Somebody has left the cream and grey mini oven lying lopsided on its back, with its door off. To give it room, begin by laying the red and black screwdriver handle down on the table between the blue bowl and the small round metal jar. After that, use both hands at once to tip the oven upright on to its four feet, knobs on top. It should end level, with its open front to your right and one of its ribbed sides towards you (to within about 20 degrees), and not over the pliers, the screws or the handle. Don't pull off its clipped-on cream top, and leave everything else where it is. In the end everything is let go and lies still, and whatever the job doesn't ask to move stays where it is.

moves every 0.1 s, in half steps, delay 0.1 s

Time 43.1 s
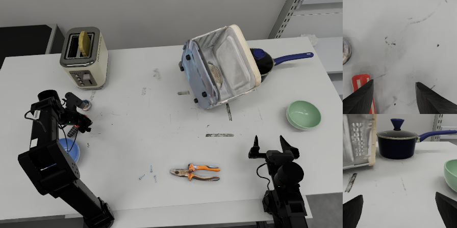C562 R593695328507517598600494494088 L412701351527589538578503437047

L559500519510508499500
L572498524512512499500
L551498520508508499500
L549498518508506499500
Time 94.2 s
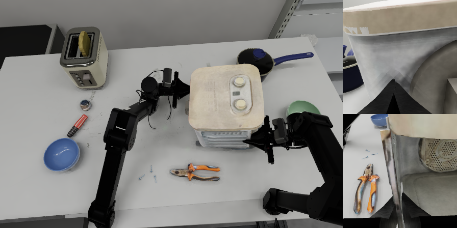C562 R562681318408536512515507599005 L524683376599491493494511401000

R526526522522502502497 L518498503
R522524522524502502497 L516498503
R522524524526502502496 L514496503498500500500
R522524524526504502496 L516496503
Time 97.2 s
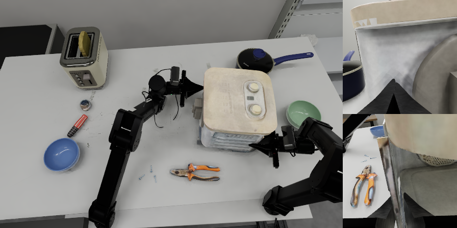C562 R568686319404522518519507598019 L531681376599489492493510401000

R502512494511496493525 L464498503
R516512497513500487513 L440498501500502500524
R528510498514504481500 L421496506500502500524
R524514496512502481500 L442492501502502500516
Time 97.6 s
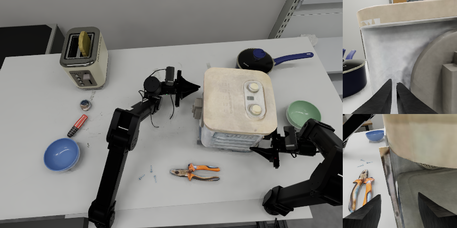C562 R570685318405524521524506597044 L522681378599489492494511401022

R535512495512506475500 L444496498500502500528
R546510496512512471500 L444502496496504502527
R542512497512510471500 L448502498498504502514
R540510497510508471508 L468502499
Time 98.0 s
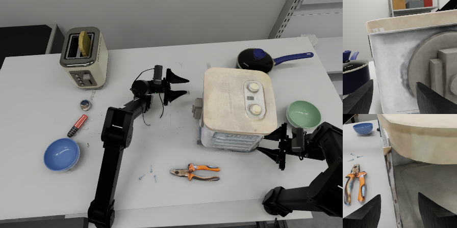C562 R576683318410531531533504594044 L511680378599488492493512401049

R542506497511510469508 L488500497
R542504499510510471500 L502500494
R528510500508504477500 L502502496
R524512500508502479507
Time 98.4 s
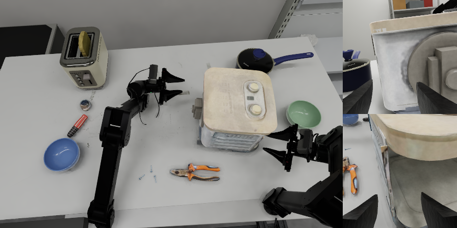C562 R582681317416539539542499591052 L510680378599488492493511401049

R526512500508502477507
R528510500510502477500
R528510502508502477500
R526510502508502477500
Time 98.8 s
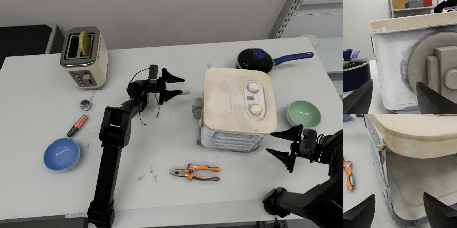C562 R585680317420543543546497589058 L510680378599489491493511401049

R526510502508502477500
R526512502508500479500
R522514504508498481500
R516514503507496483500
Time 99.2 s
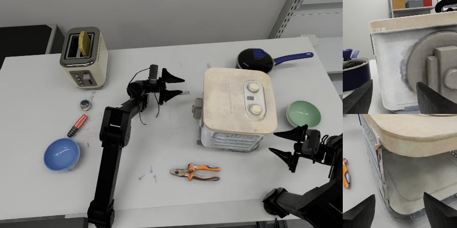C562 R587679317424545546549496587058 L510680378599489491493511401049

R514516503509496483500
R514516503509496483500
R514516503507494483500
R512516503507494483500
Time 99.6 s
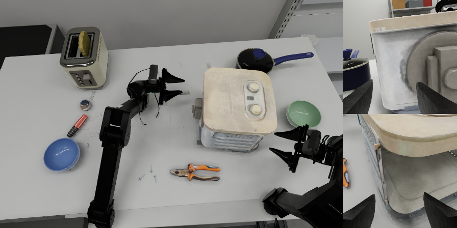C562 R587680317424547546549495587058 L510680378599489491493511401049

R510512503507496487500
R506506502505498492500
R504504500
hold
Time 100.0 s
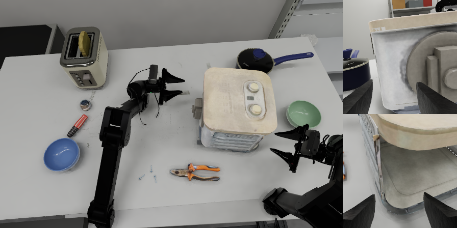C562 R588681317426549546548490587058 L510680378599489491493511401049

hold
hold
hold
hold
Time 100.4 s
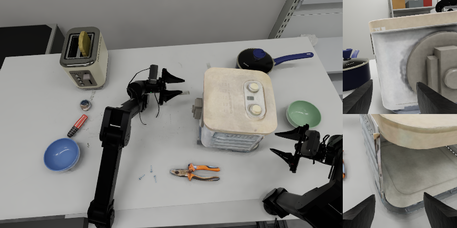C562 R588681317426549546548490587058 L510680378599489491493511401049

hold
hold
hold
hold
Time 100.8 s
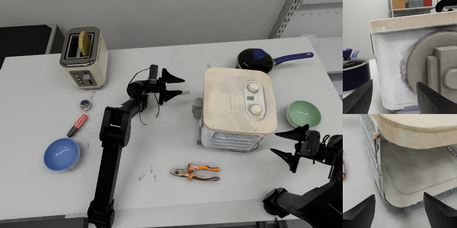C562 R589681317426549546548490587058 L510680378599489491493511401049

hold
hold
hold
hold
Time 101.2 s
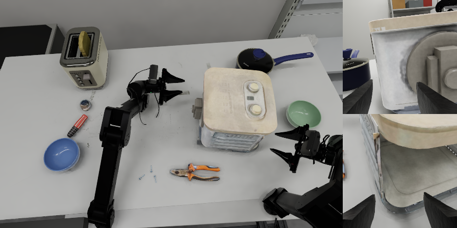C562 R589681317426549546548490587058 L510680378599489491493511401049

hold
hold
hold
hold
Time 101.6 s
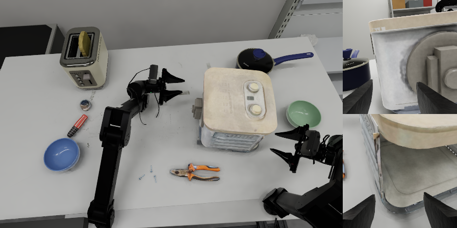C562 R589681317426549546548490587058 L510680378599489491493511401049

done
